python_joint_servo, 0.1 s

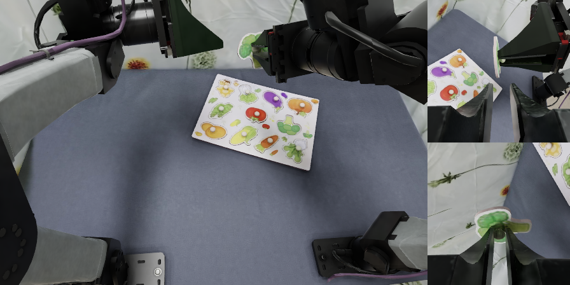R joints 39 73 69 -37 24 106, 320 -42 260, 79 11 -60, -59 -14 -80, 13. L joints -7 87 56 30 74 -31, 328 40 275, 16 -99 -1, -84 -14 53, 19. Camera -25 77 565, 48 -7 -88, -8 -100 4
right.servo_j([0.682, 1.272, 1.197, -0.646, 0.420, 1.852])
right.gripper.move(0.013)
left.servo_j([-0.119, 1.523, 0.981, 0.523, 1.287, -0.540])
left.gripper.move(0.019)

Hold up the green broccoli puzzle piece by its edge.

right.servo_j([0.688, 1.273, 1.190, -0.563, 0.430, 1.861])
right.gripper.move(0.000)
left.servo_j([-0.131, 1.548, 0.989, 0.526, 1.269, -0.541])
